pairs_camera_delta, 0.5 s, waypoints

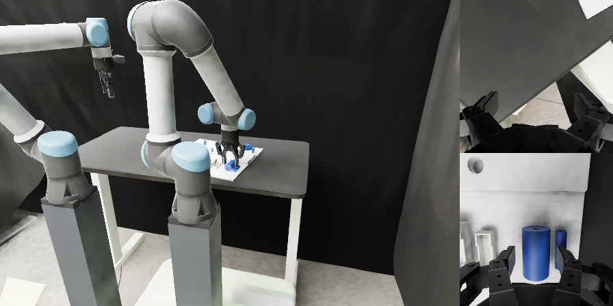R 2 39 1326, 1 92 38, 91 15 -38, 47. L -529 -258 1304, 0 91 41, 56 34 -75, 85. Camera 585, -1 -92 -38

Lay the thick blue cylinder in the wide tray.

R: position x=+0 y=+0 z=+0 grip=-40 | L: position x=+0 y=+0 z=+0
